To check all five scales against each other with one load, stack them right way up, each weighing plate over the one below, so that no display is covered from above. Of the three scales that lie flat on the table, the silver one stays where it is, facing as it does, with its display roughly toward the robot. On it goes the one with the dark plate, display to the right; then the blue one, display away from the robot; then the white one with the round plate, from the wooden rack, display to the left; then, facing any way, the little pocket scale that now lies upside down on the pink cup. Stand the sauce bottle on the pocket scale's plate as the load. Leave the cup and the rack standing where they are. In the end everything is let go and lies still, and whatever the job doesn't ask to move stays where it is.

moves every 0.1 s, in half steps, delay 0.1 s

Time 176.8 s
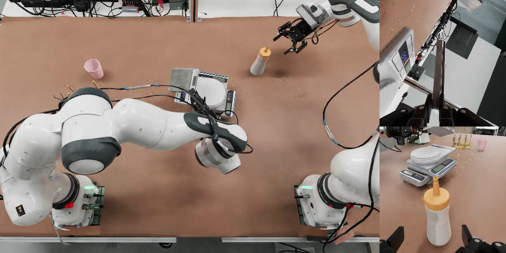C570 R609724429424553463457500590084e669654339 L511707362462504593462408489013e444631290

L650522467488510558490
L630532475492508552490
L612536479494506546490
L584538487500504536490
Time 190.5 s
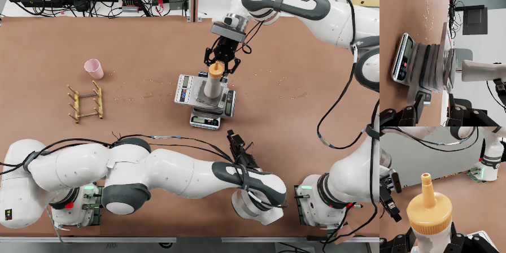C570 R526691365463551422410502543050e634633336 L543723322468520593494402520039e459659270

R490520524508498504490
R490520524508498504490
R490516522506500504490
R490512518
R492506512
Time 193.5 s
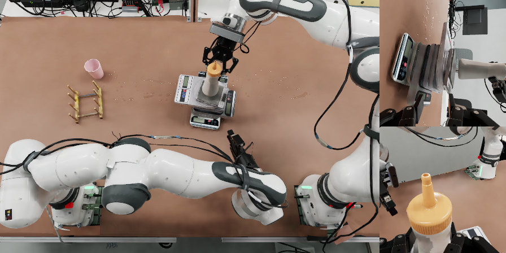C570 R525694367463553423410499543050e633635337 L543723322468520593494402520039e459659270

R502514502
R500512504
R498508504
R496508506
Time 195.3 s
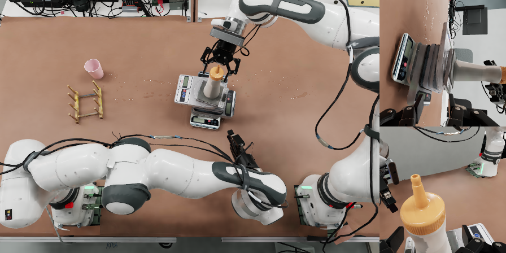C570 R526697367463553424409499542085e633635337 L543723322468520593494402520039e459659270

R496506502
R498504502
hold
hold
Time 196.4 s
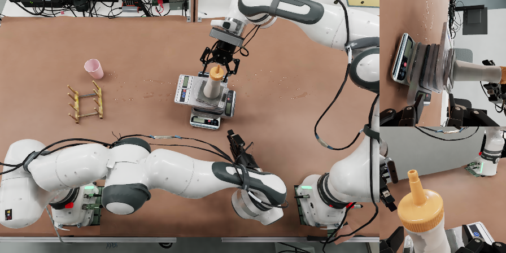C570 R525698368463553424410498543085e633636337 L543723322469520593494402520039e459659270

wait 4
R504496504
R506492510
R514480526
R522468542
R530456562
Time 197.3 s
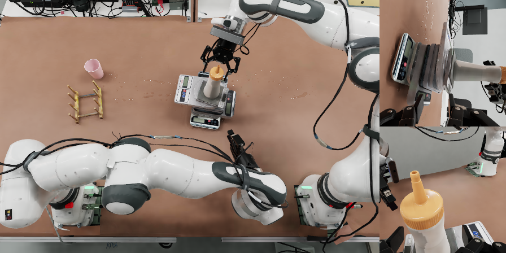C570 R527696370464554424409498542085e632637338 L543723322469520593494402520039e459659270

R535448578
R551440590506502496500
R565434596514504490500
R581462575526504486500
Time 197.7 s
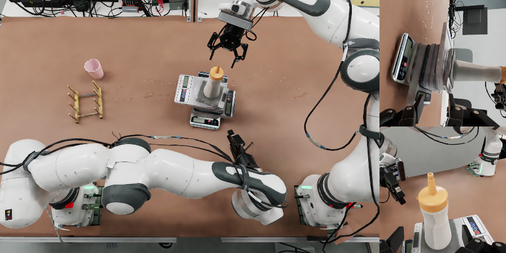C570 R536688382465556425409497541085e630640339 L543723322469520593494402520039e459659270

R592490553534504482500
R594512529536502480500
R598522513538500478500
R580520497532500480500
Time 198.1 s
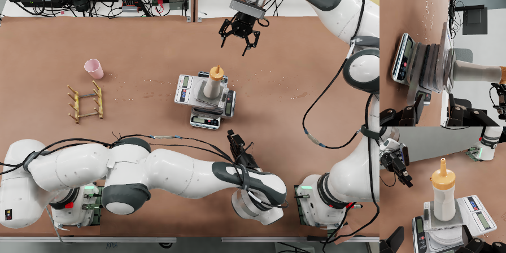C570 R547687392467569436410496543085e633636337 L543723322469520593494402520039e459659270

R562518486524500482500
R542516482516498486500
R528516482510498490500
R520514486508500494500
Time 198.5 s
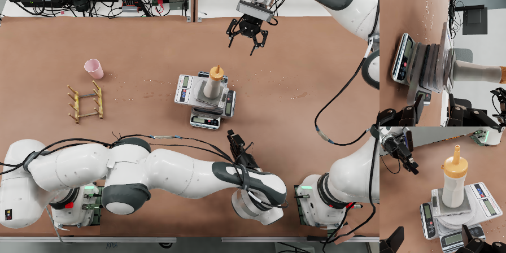C570 R553688392471576442409498542085e637629333 L543723322469520593494402520039e459659270

R518512490506500496500
R518508492506500496500
R518504492504500496500
R516502488
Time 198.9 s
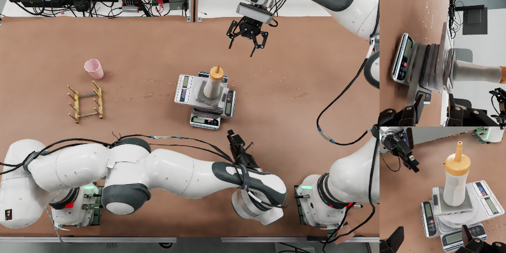C570 R554689392471577443410497542085e638627332 L543723322469520593494402520039e459659270

R510502486
R502504486
R496506488
R494504492
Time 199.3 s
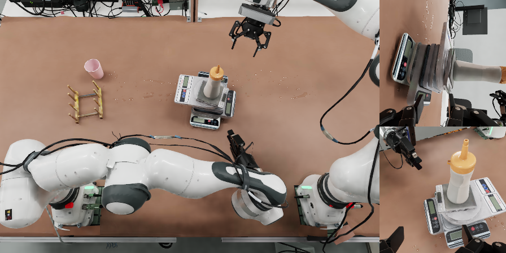C570 R556689391474579445409499542085e639624330 L543723322469520593494402520039e459659270

R494502498
R494498500
R494496502
R494496502
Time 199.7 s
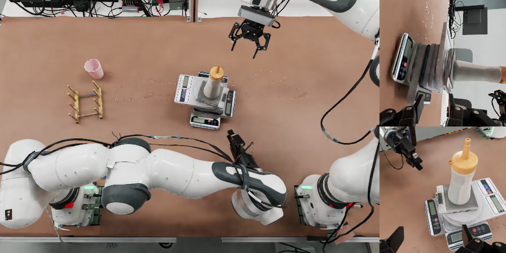C570 R555690390473578444409499542085e639624330 L543723322469520593494402520039e459659270

R496496502
R496496504
R496498504
R498498504
R498498504
R498498504
R498498502
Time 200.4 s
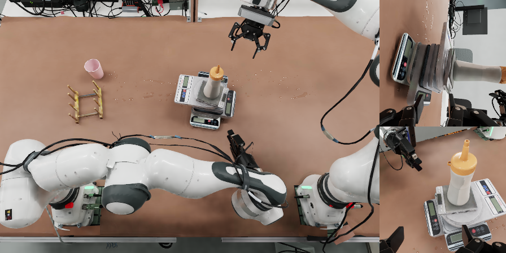C570 R555689390473578444409499542085e639624330 L543723322469520593494402520039e459659270

hold
hold
hold
hold
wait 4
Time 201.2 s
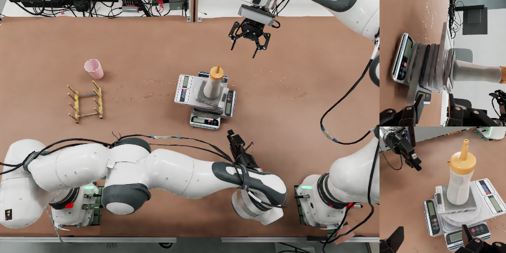C570 R555690391472578444409498542085e639624330 L543723322469520593494402520039e459659270

hold
hold
hold
hold
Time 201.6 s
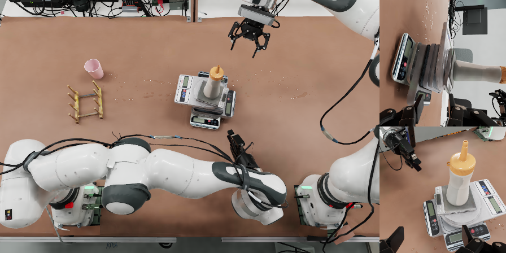C570 R555689390472578444409498542085e639624330 L543723322469520593494402520039e459659270

hold
hold
hold
hold
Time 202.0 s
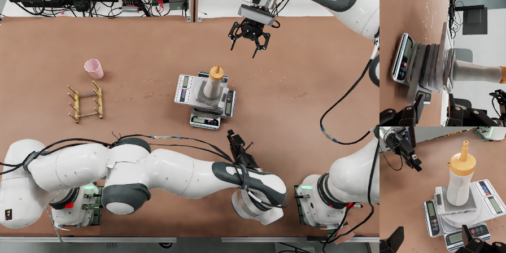C570 R555689390472578443409498542085e639624330 L543723322469520593494402520039e459659270

done
